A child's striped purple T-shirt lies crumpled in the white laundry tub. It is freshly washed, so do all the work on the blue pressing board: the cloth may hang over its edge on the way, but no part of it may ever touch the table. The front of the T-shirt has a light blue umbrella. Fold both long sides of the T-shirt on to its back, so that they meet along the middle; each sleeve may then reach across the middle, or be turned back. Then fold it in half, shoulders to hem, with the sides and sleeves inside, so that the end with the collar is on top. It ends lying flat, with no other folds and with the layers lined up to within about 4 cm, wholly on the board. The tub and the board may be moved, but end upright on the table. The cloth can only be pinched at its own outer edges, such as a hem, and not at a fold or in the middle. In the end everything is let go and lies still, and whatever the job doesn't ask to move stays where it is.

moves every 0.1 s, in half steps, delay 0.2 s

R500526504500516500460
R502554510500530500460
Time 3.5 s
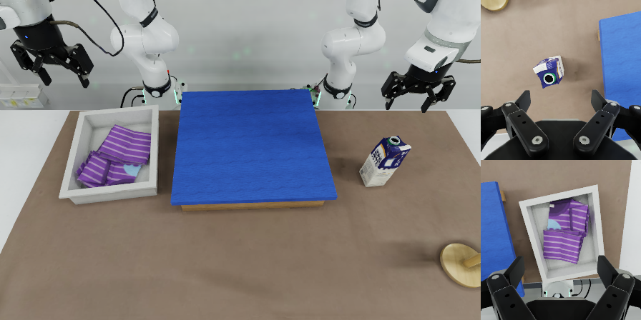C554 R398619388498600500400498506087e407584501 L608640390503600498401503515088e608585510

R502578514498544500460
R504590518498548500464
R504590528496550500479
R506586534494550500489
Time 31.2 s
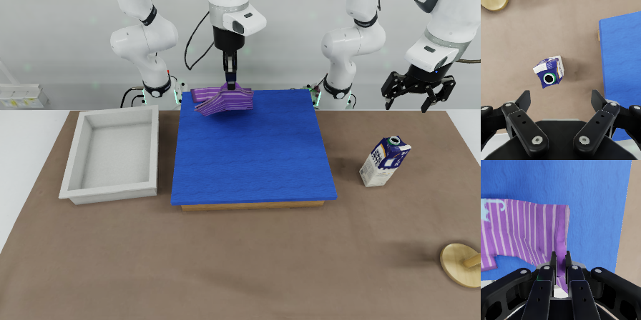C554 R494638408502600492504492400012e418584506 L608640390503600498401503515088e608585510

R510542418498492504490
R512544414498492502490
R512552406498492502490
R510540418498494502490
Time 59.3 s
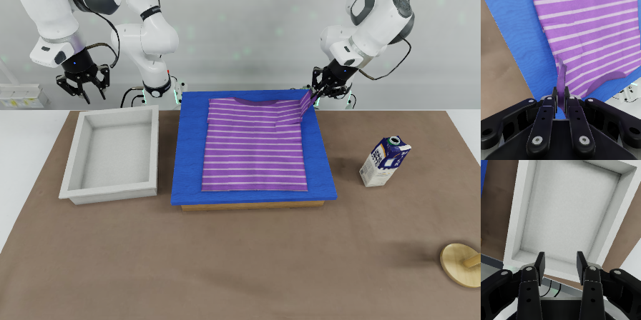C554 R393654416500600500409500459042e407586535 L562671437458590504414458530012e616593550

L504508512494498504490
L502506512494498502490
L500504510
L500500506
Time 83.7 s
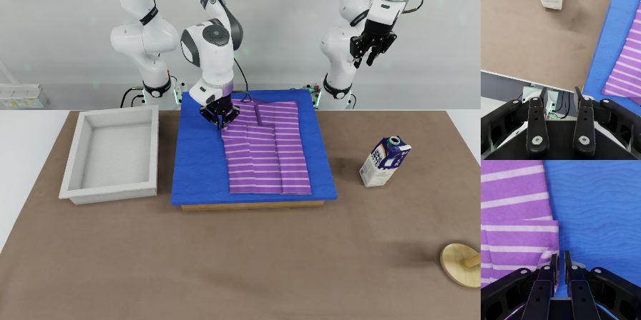C554 R484691423500600500400500501012e419584514 L596644445500600500403500475042e608600561

hold
hold
R504500500
hold
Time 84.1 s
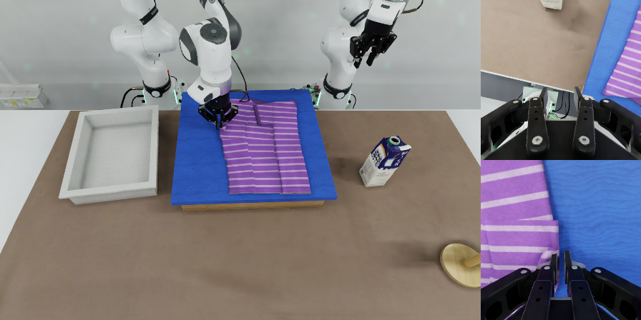C554 R483691423500600499400500502012e419584516 L596644445500600500403500475042e608600561

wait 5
R504476498
R506454498
R510432500502500502490
R508418502504500506490
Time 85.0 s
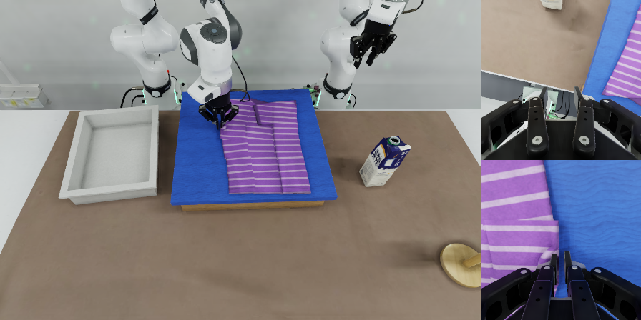C554 R484690422500600499400500501012e419584517 L596644445500600500403500475042e608600561

R514414504504502512490
R518416502502502518490
R522420498500504524490
R524422494500504528490
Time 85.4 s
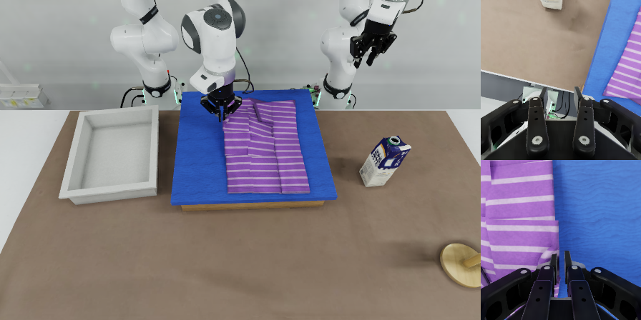C554 R486678423498600500400498500012e420584518 L596644445500600500403500475042e608600561

R518448490502504522490
R512474482504504514490
R504496478504504508490
R498506478504504508490
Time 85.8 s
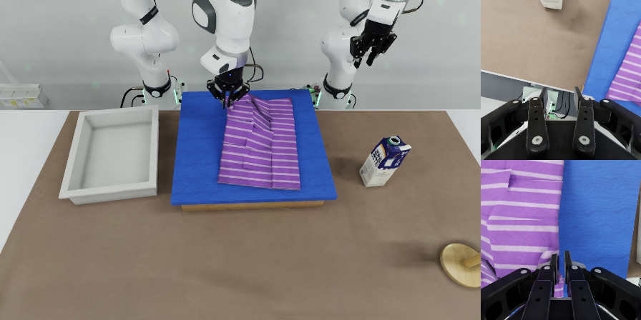C554 R490668425489599498401489500012e420584517 L596644445500600500403500475042e608600561

R496506482502504508490
R496504484502504508490
R500502488502504504490
R502502492
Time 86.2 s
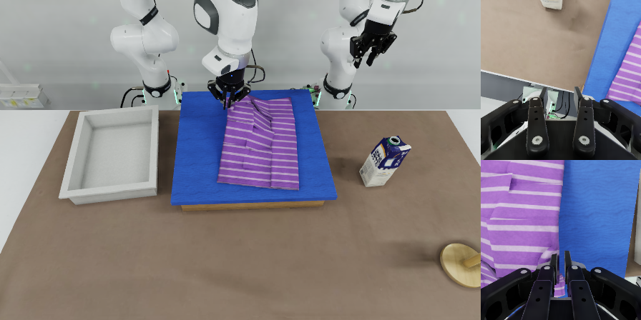C554 R489669423487599499401487501012e421584514 L596644445500600500403500475042e608600561

R502500496
hold
hold
R500498504
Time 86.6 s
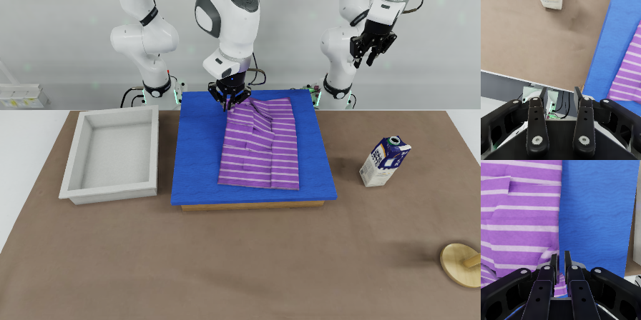C554 R490669422486599501401486502012e421584511 L596644445500600500403500475042e608600561

R500500504
R498500504
hold
hold
R496500502
